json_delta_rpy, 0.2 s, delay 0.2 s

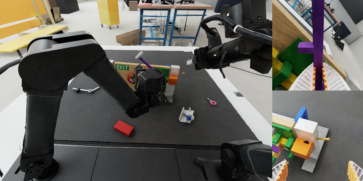R 305 -227 270, 78 14 -61, 18 -98 0, 60. L 350 -76 197, 99 -16 0, -10 -64 76, 8. Camera -123 -2 487, 76 2 -65, 2 -100 0

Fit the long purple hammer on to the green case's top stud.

{"right": {"grip": 0.67}, "left": {"position": {"x": 3.4, "y": -0.2, "z": 0.1}, "grip": 0.00}}
